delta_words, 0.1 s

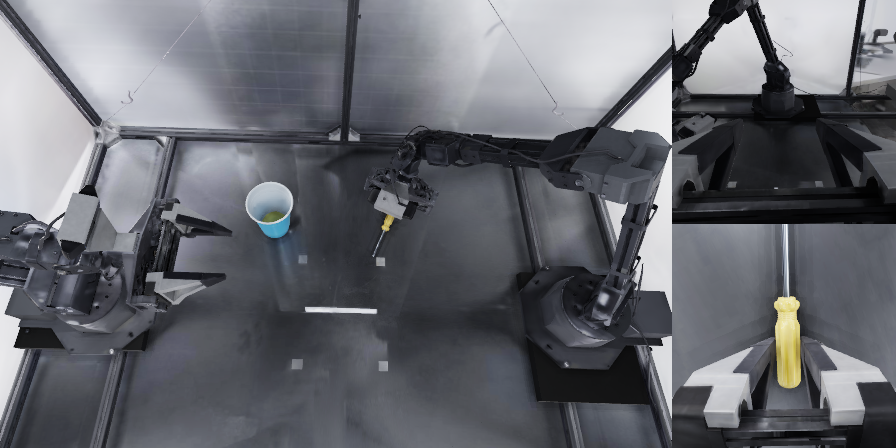R 143 825 402, -11 96 -24, -91 0 41, 18. L -145 515 191, 100 -4 -2, -2 -3 -100, 57. Camera 839, 2 91 42, 100 -2 0

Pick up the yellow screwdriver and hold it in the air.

R left 1 up 28 near 3 tipaway 2 cw 4 tipleft 1 close 13 L right 0
